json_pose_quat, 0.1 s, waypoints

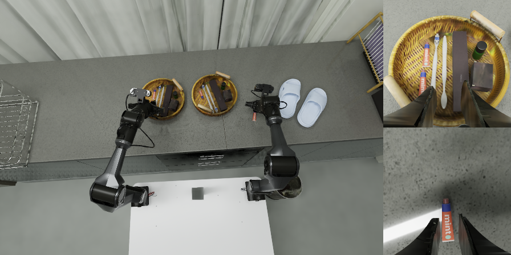R 373 -329 75, 34 -9 -94, -27 -96 0, 16. L 385 180 176, 67 -16 -72, -22 -97 0, 21. Camera -43 -8 1017, 33 2 -94, -5 -100 -3
{"right": {"position": [0.373, -0.329, 0.075], "rotation": [0.023, 0.975, -0.134, 0.175], "gripper": 0.016}, "left": {"position": [0.385, 0.180, 0.176], "rotation": [0.043, 0.922, -0.105, 0.370], "gripper": 0.021}}

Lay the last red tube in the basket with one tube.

{"right": {"position": [0.373, -0.329, 0.065], "rotation": [0.021, 0.976, -0.128, 0.175], "gripper": 0.036}, "left": {"rotation": [0.041, 0.924, -0.106, 0.366]}}
